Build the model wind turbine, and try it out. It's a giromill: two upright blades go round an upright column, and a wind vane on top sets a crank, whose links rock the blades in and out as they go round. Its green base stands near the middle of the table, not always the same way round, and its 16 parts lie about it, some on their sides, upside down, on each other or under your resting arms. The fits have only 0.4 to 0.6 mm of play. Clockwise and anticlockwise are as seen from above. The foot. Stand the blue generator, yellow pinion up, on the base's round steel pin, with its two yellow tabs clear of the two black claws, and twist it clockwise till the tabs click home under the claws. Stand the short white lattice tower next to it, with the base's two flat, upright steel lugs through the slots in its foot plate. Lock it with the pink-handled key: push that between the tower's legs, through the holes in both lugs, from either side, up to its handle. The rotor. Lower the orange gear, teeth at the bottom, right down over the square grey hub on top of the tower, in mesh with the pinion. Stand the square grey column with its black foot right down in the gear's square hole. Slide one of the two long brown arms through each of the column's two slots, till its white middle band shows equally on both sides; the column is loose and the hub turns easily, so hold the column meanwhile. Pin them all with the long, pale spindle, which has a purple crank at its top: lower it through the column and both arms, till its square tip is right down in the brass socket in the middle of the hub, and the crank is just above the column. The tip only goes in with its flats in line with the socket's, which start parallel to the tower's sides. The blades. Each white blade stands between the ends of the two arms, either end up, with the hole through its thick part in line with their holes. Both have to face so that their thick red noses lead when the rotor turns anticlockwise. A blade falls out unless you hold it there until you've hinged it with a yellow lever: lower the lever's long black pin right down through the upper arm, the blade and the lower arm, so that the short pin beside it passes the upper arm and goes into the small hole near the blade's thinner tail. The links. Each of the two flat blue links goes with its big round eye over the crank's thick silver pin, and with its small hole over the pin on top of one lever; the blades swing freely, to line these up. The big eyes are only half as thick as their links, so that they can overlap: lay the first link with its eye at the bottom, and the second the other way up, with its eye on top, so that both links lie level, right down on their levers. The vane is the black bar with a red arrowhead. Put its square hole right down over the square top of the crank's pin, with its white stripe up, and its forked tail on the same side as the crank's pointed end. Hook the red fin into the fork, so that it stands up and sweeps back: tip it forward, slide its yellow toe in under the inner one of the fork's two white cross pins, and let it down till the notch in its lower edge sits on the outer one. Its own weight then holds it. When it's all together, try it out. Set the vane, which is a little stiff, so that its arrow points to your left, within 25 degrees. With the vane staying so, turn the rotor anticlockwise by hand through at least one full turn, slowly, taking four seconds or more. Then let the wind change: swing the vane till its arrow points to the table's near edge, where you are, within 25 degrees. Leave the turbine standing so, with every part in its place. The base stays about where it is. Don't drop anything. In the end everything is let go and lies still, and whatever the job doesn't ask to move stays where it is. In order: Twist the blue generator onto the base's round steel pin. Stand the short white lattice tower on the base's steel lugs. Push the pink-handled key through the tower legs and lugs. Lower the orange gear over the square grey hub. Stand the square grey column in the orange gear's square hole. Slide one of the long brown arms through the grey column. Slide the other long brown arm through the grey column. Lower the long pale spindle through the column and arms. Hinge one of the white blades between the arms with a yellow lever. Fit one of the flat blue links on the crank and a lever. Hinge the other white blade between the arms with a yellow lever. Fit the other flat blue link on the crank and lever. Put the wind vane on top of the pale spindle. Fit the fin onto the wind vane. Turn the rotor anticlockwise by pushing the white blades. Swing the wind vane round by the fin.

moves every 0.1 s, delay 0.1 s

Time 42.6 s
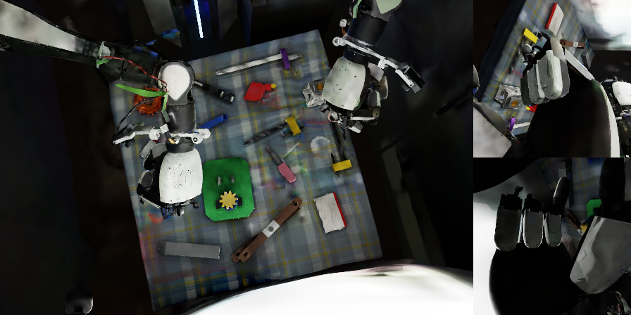C578 R464744292486599501475495597046 L569751327524597494441510420061

R456494505502498496500 L489508508499509503500
R455494506502498496500 L489507509500509503500
R455495506502498497500 L490505507499510500500
R455496506502498497500 L490504506499512499500
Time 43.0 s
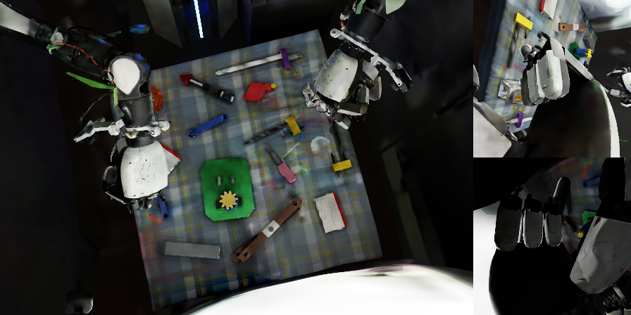C578 R449742294490599504469493595046 L565753329522597489429508430061

R456497506501498496500 L488504508499512500500
R456498507501498496500 L488503508498513499500
R455502507502498497500 L489504510499512500500
R456508507502499497500 L488503511499513501500
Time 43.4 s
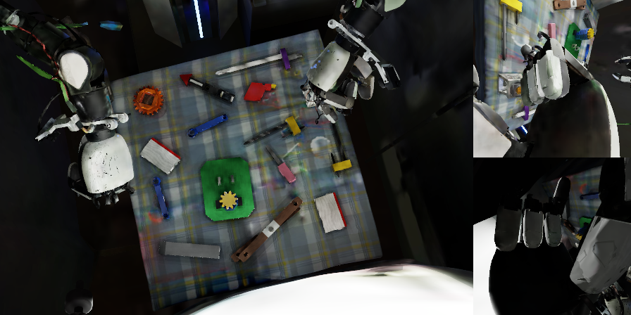C578 R433741297495600506463493593046 L559755333520597483417507444061

R459509506502499497500 L488502511499512501500
R473505504 L494501506500507500500
R487501502 L493501509499508501500
R496499500 L489500512498512501500
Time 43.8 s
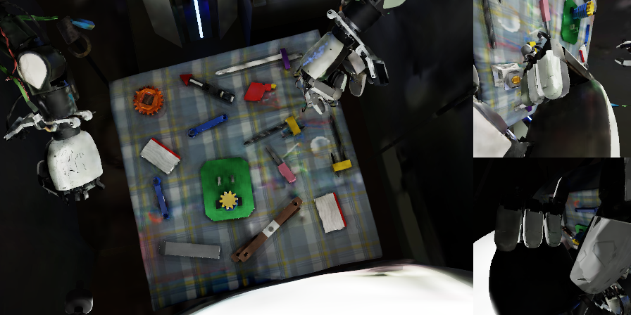C578 R422743298497600508463492592046 L555756336516596479410505456061

L489502514500511502500
L491500511500509502500
L494500509499507502500
L496499507499505501500
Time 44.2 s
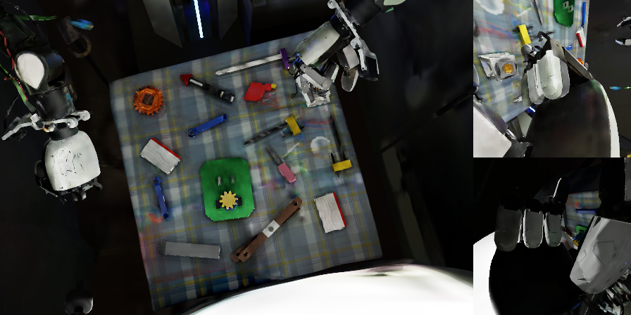C578 R422743298497600508462492592046 L550756340510597477405502468061

L497500507500504501500
L497499506500504501500
L497499507500504501500
L497499506500505501500
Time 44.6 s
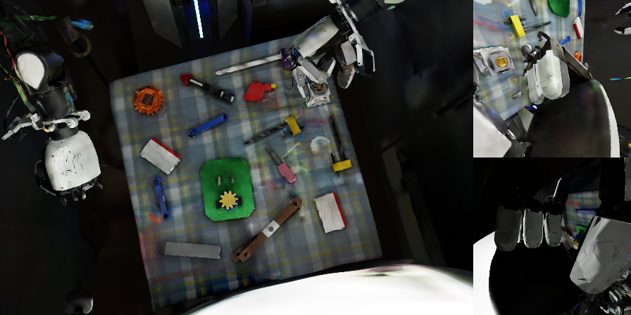C578 R422743298497600508462492592046 L548756343507597475403500474061

L498500505500503500500
L500500502
hold
hold
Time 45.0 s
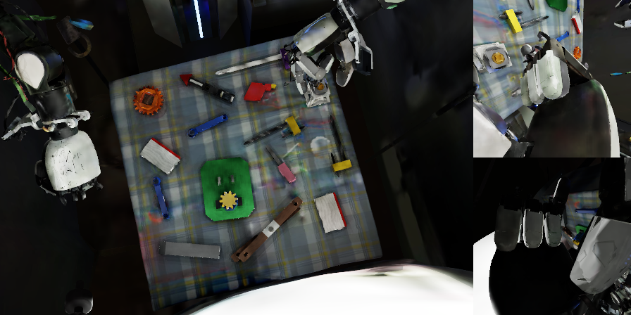C578 R422743298497600508462492592046 L548756344506597475403500477061

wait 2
L502506500
L502512500
L500514501
L497510501
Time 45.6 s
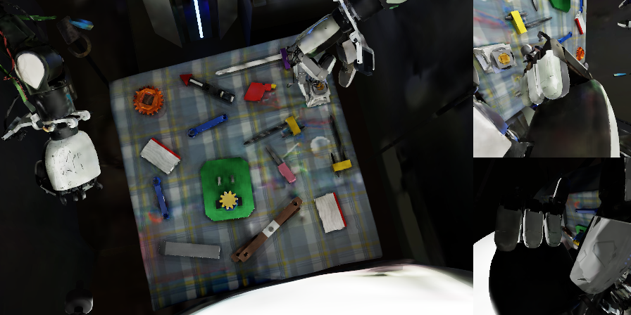C578 R422743298497600508462492592046 L549758344508596474403502477061

L497508501
L499508500500501501500
L500509500
L499509500
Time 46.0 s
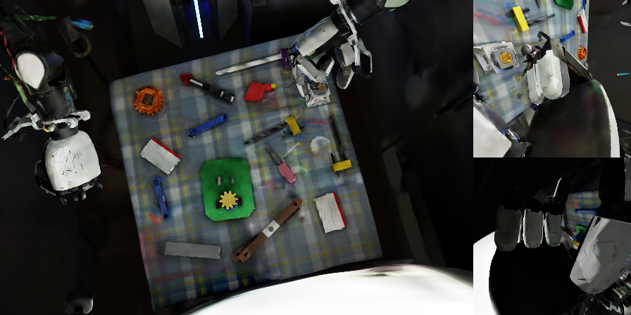C578 R422743298497600508462492592046 L549761344507596475403501478061

L499509500
L498508500
L498505500
L499502500
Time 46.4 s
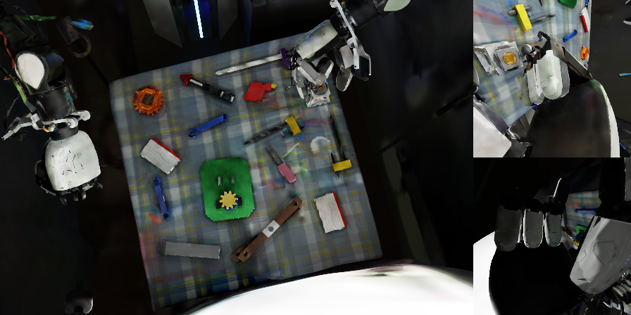C578 R422743298497600508462492592046 L549764344506597475402501478061

hold
hold
hold
L499501500500501500479
L499500500500500500479
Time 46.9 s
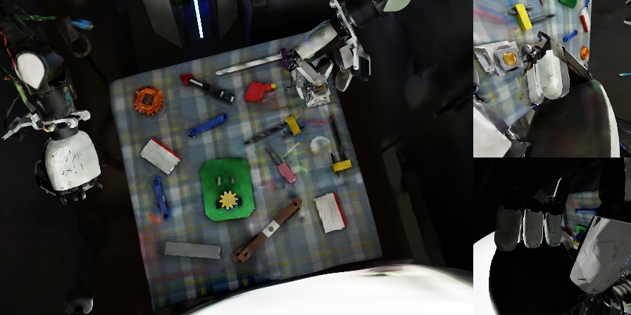C578 R422743298497600508462492592046 L549764344506597475402500478056

L499500500500500500486
L499500500500500500495
hold
hold
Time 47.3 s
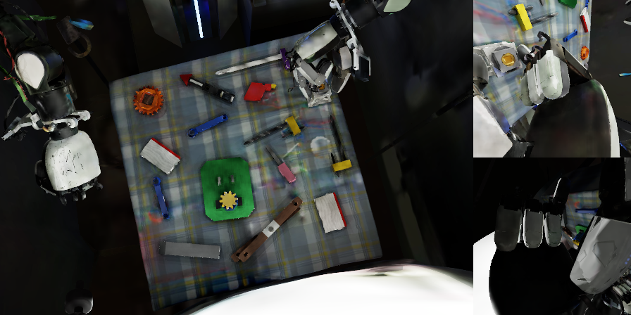C578 R422743298497600508462492592046 L549764344506597475402501478042

hold
L500500500500500500492
L500500500500500500492
L500500500500500500495
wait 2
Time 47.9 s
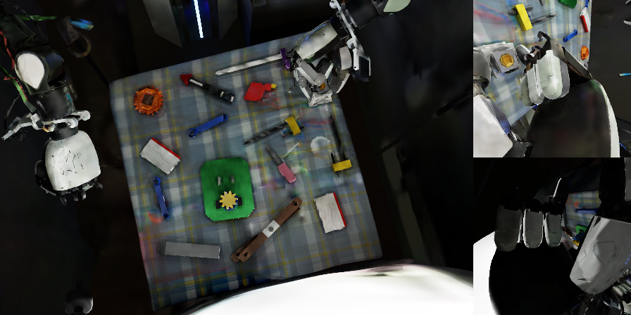C578 R422743298497600508462492592046 L549764344506597475402501478037

hold
L500500500500500500485
L500500500500500500485
L500500500500500500486
L500500500500500500486
L500500500500500500486
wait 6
L500486500
L500473500
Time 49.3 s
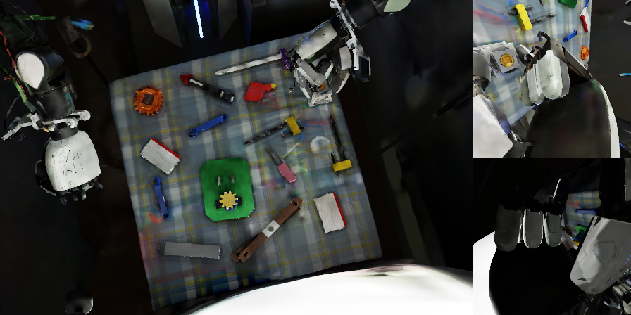C578 R422743298497600508462492592046 L549764344506597476403500477037

L490473490
L482479478497501499490
L479486476497502499490
L476490477498503499490
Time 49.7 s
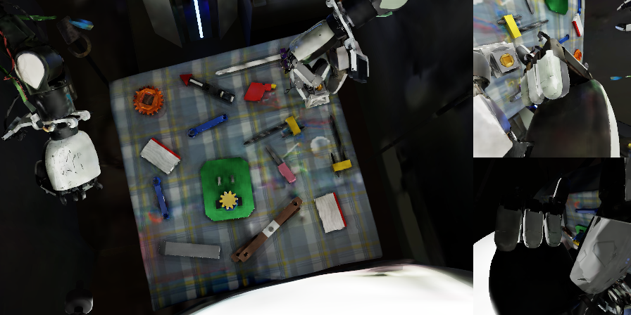C578 R422743298497600508462492592046 L545756340506597476403501477037

L473492475498503499490
L472491473497503499490
L471491473497503500490
L472491472497503499490
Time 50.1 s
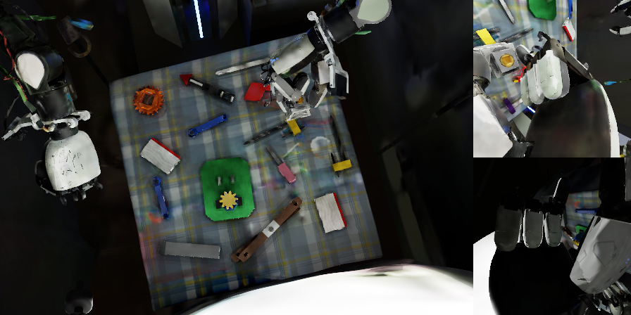C578 R422743298497600508462492592046 L534753332505597477402500480037

L473491473498502499490
L472491472497503499490
L471491472497503500490
L471491473498503500490
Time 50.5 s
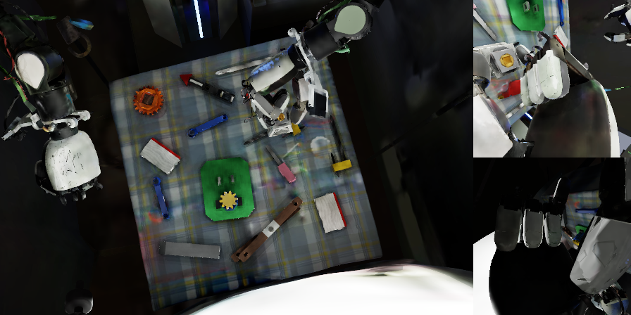C578 R422743298497600508462492592046 L524751322505597477402501481037

L471490472498502500490
L470490472497502499490
L471491472497503499490
L470491473498503500490
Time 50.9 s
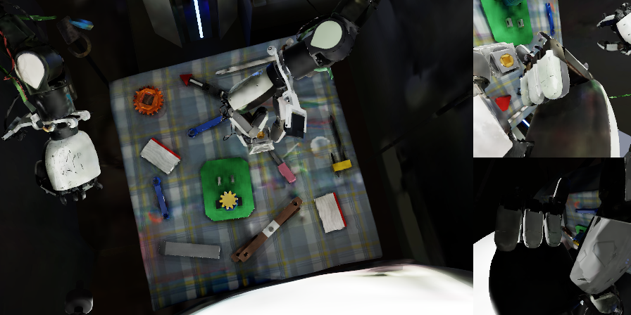C578 R422743298497600508462492592046 L512748311505597476401501484037

L470491473
L471491473499502500490
L472494475498503500490
L476497479
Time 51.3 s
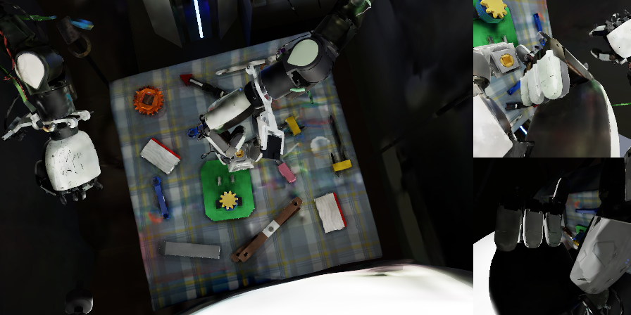C578 R422743298497600508462492592046 L502745301504597475401500485037

L481500483
L487499489
L493504494
L498507497
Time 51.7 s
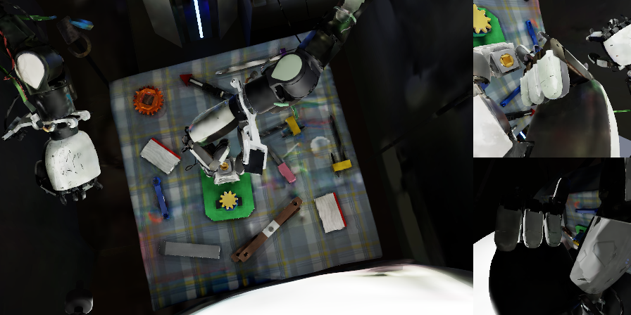C578 R422743298497600508462492592046 L497746297504597474401500487037

L500509498
L501509499
L500508499
L500507499
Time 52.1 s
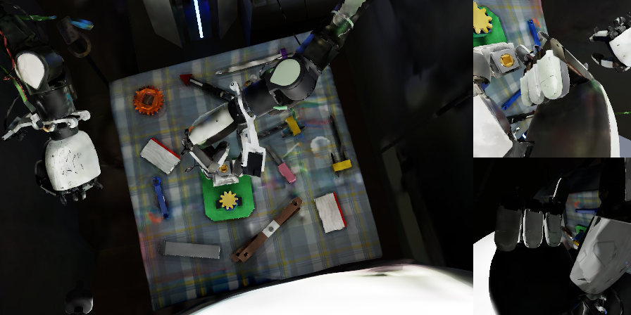C578 R422743298497600508462492592046 L497750297504597474401501487037

L500507499
L500506499
L501503499
hold
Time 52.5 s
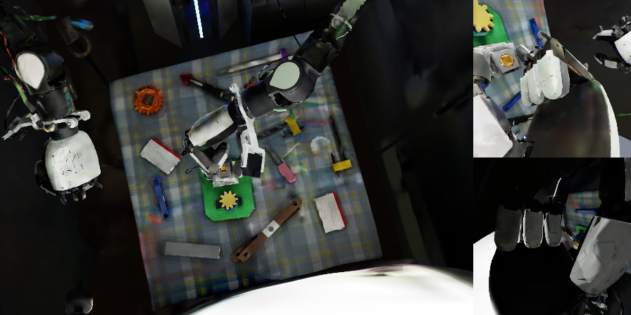C578 R422743298497600508462492592046 L497752297504597474401501487037

L500499498
L501499498
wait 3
L500502498
L501504496
L501506497
